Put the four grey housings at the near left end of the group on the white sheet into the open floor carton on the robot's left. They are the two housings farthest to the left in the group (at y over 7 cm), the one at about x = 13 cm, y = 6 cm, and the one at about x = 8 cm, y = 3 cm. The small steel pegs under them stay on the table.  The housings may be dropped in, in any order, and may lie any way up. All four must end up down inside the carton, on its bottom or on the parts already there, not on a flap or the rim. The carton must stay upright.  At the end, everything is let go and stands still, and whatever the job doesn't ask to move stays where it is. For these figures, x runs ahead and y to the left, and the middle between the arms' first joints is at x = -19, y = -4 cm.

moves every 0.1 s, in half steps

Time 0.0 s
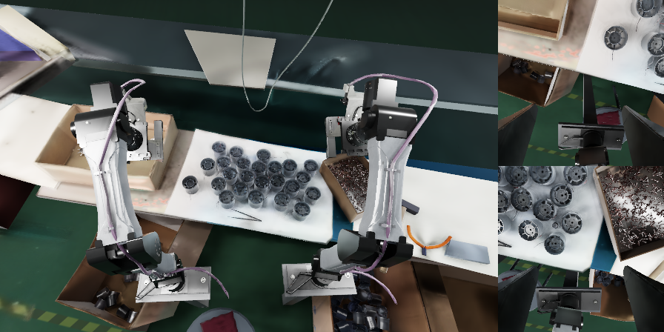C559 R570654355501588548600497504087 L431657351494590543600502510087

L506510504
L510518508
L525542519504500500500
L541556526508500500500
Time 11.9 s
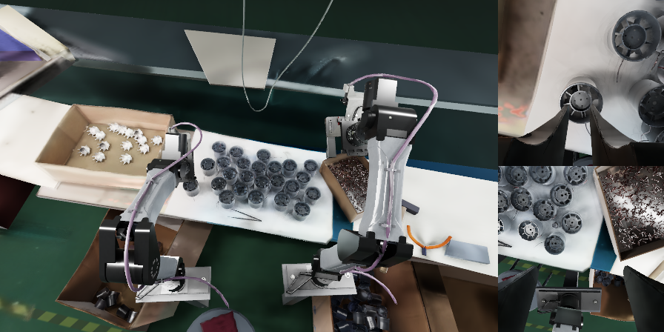C559 R570654355501588547600497504087 L450706365495584554600500510021

hold
hold
L500500500500500500508
hold
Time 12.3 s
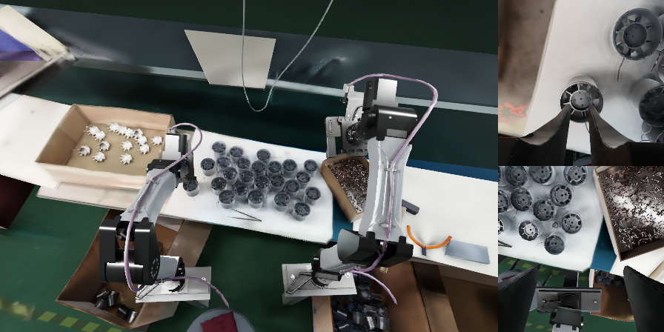C559 R570654355501588547600497504087 L450707365495584554600500510019

hold
L500498500500500500508
hold
hold
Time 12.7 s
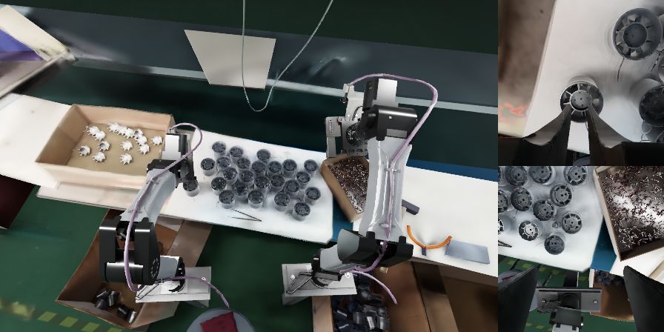C559 R570654355501588547600497505087 L450707365495584554600500510017

L500498500500500500508
hold
hold
L500498500500500500508
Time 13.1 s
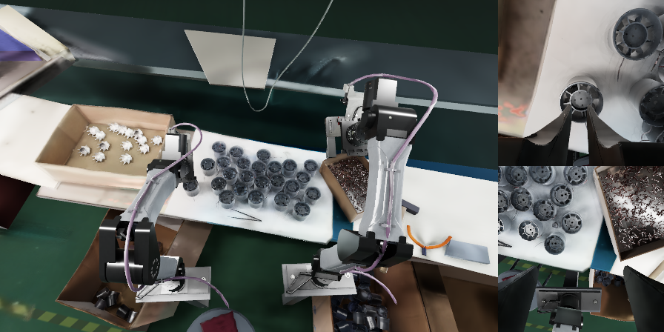C559 R570654355501588547600497505087 L450707365495584554600500510015

hold
hold
L500498500500500500508
hold
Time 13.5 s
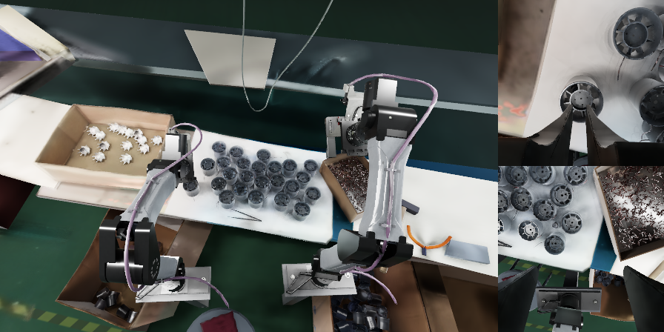C559 R570654355501588547600497505087 L450707364495584553600500510013

hold
L500498502502500500508
hold
hold
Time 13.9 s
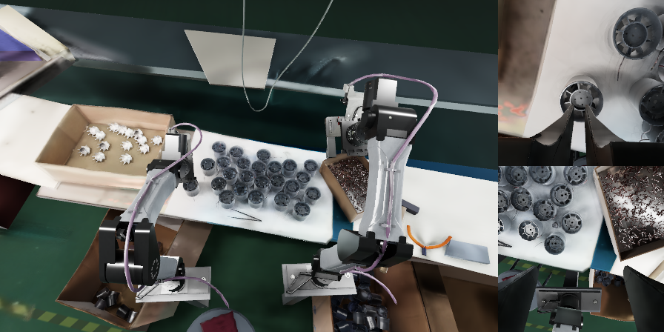C559 R570654355501588547600497505087 L450706364495584554600500510011

L500500502500500500508
hold
L502510498496500500540
L504518494492500500540
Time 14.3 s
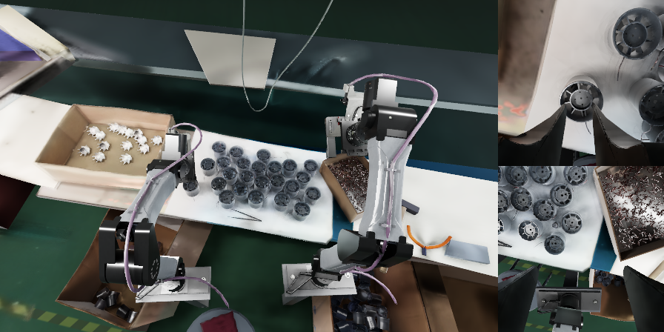C559 R570654355501588547600497505087 L450706364495584554600500510038

L506524490490500500540
L505530488486500501532
L505528488486500501524
L504526492488500501508
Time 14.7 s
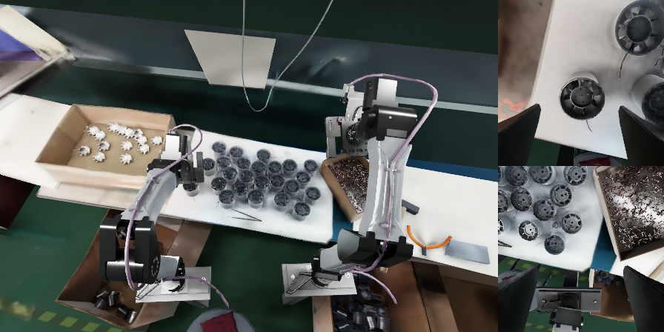C559 R570654355501588547600497505087 L450708363494586551600501510080

L504518496492498500500
L504514498494498500500
L504514498
L504514498494498500500
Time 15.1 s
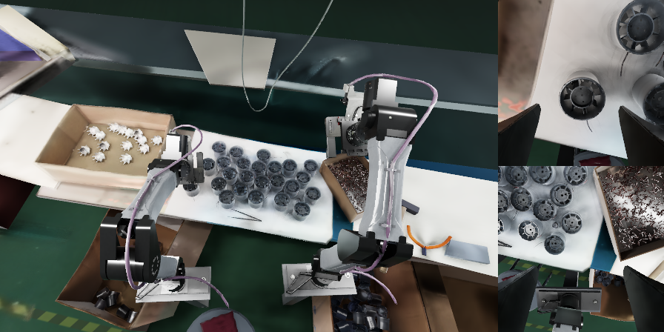C559 R570654355501588547600497505087 L450709363494586550600501510080

L504512498
L504506500
L504500500
hold
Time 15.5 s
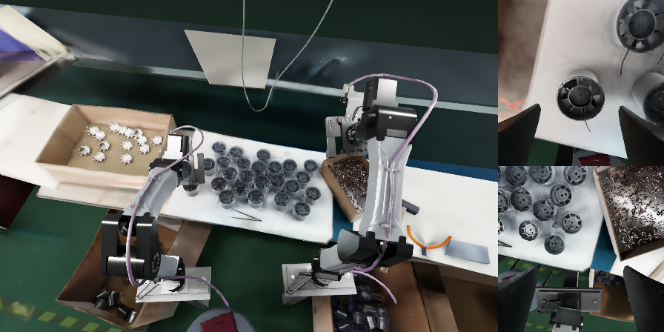C559 R570654355501588547600497505087 L450710363495587548599500510080

hold
hold
hold
L500506502498500502495
L500514504496500502495
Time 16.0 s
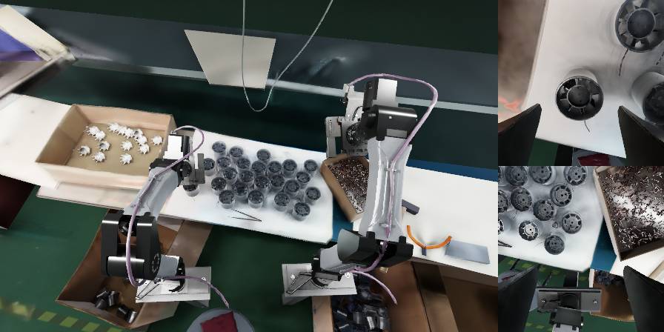C559 R570654355501588547600497505087 L450710363495588548599500510079

L498532504492500502495
L496544504488500503495
L496544506488500503495
L496540506490500502495
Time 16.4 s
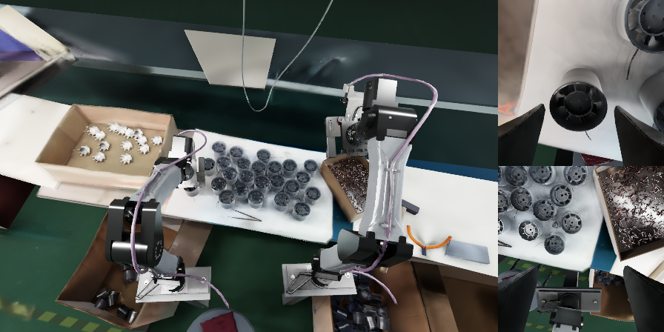C559 R570654355501588547600497505087 L451718362494592539599502510071

L496524508496500500495
L496514508500500500495
L496506508502500500495
L496502506502500500495
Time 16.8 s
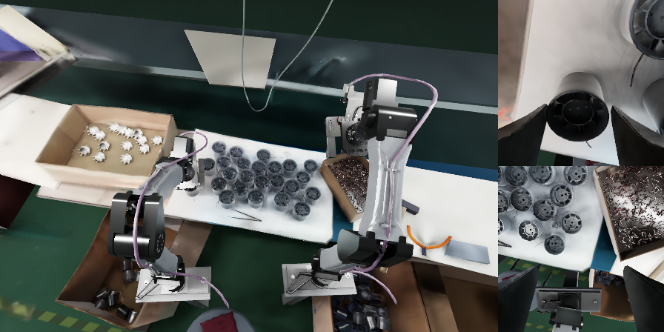C559 R570654355501588547600497505087 L451721362494592538599503510064

L496502506502500500495
L496502506502500500495
L496502506502500500495
L496500506502500500495
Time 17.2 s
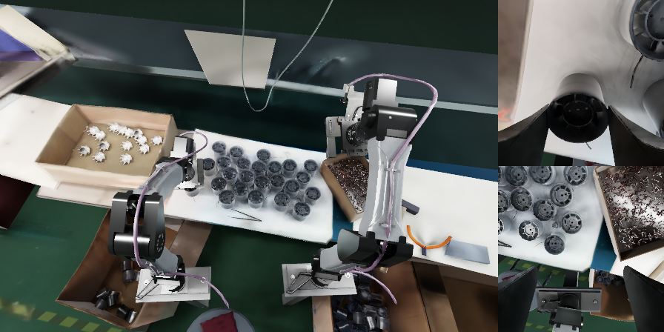C559 R570654355501588547600497505087 L451721362494592538599503510057

L498500504500500500495
L498500502500500500495
L498492502502500500495
L500482502504500500495
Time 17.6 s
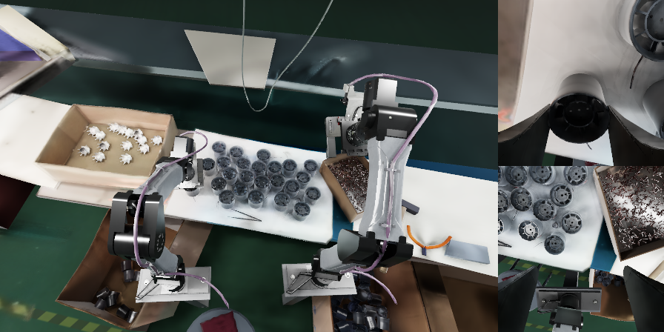C559 R570654355501588547600497505087 L451721362494592538599503510055

L500458500512500499508
L500434498518500499500
L498412496526500499500
L498404494528500499500
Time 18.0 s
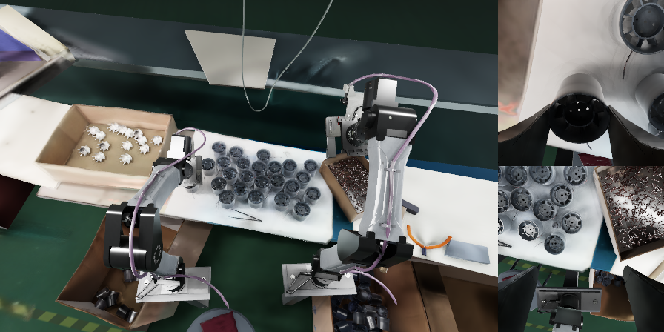C559 R570654355501588547600497505087 L451713363495589546600501510055

L498426492522500499500
L498448492514500499500
L498470494508500500500
L500480494
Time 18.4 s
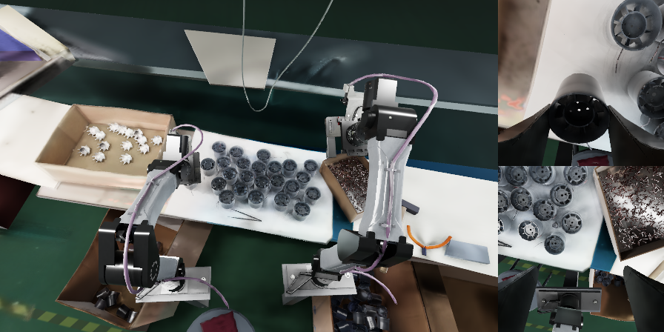C559 R570654355501588547600497505087 L451707362495586551600500510055

L500482496
L500482496
L498482496
L498482496
L500486496
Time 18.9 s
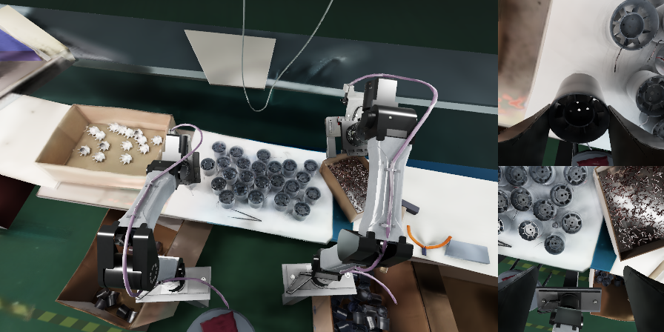C559 R570654355501588547600497505087 L451705362495585553600499510055

L500494498
hold
hold
hold
L492492492
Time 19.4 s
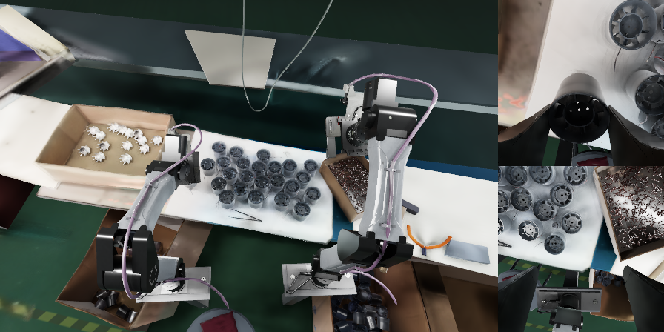C559 R570654355501588547600497505087 L451704362495585553600499510055

L483486487
L459470470500494500500
L438460457500490500500
L409468436502484498500
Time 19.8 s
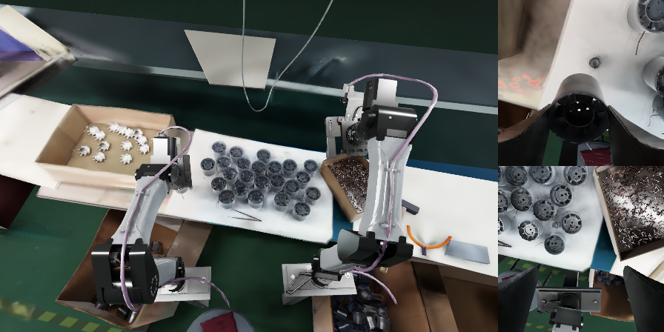C559 R570654355501588547600497505087 L442700354491586551599501516055

L393480425504480498500
L382516411498476496500
L385552401492474494500
L387576401488472493500
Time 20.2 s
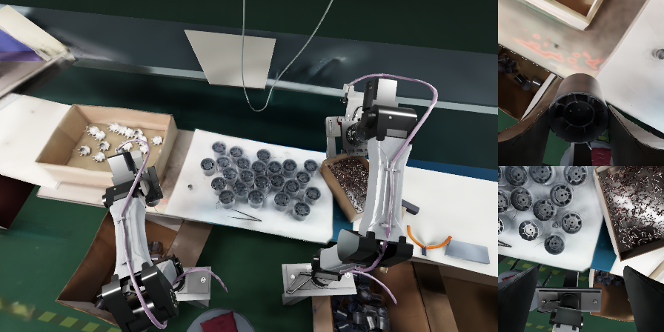C559 R570654355501588547600497505087 L420700340480585548592500538055

L390580403490472490500
L390580409492468492500
L390582413494468490500
L394590411491466488500
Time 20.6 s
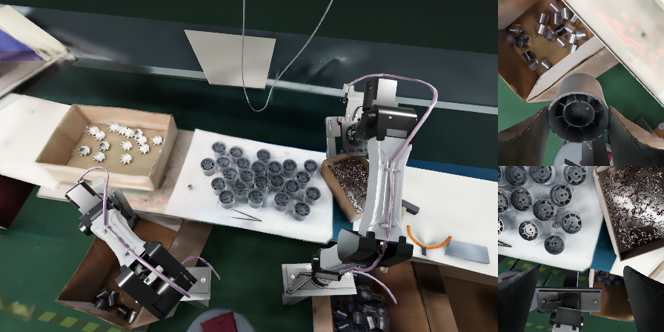C559 R570654355501588547600497505087 L397711323469587538579501562055

L394592411491464486500
L396592411491462486500
L394590411493460488500
L390584413494460490500
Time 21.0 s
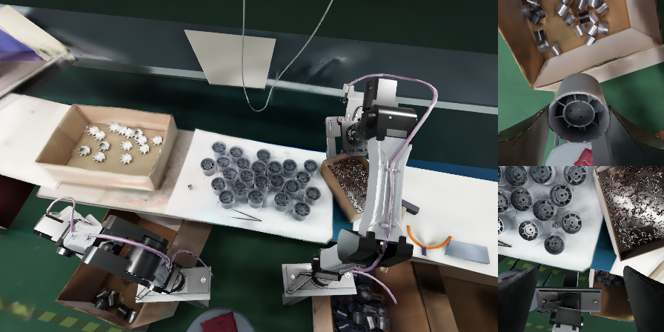C559 R570654355501588547600497505087 L379725308466591525560500580055

L378572413496460494500
L378562419496464496500
L388560423494464496500
L409552436494470496500
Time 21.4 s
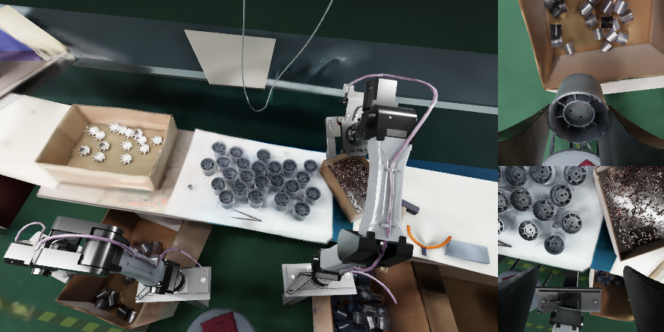C559 R570654355501588547600497505087 L359735295464592515542501591055

L425546445496472498500
L446536460498478498500
L463528474500482498500
L479520485500488498500
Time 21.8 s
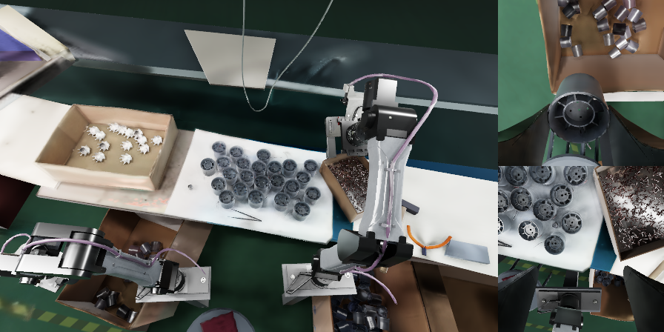C559 R570654355501588547600497505087 L352739289463592510534503594055

L488516491500490498500
L492514494500492498500
L492514494500494498500
L494516494
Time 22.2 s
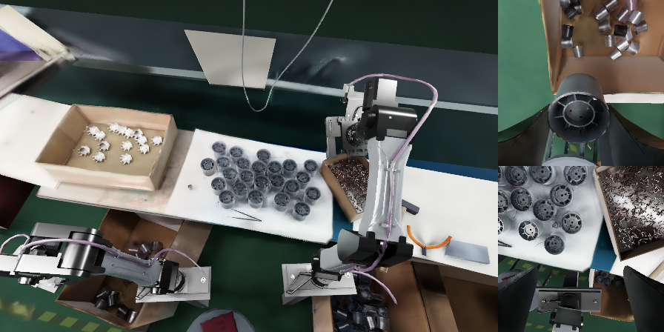C559 R570654355501588547600497505087 L351739289463592509532503595055

L496516496
L498514496
L498506496
L496502498
